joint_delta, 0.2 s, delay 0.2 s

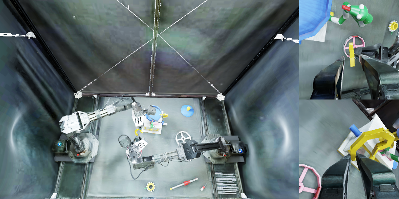R joints 13 53 -51 -56 100 54, 53 87 152, 84 0 -54, 38 -70 60, 8. L joints 26 7 -5 -23 84 14, 98 72 226, -32 -21 -92, -92 -17 36, 25. Camera -230 48 1236, 46 -3 -89, 0 -100 3

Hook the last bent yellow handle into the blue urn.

R500500500500500500492 L491511525496481505499
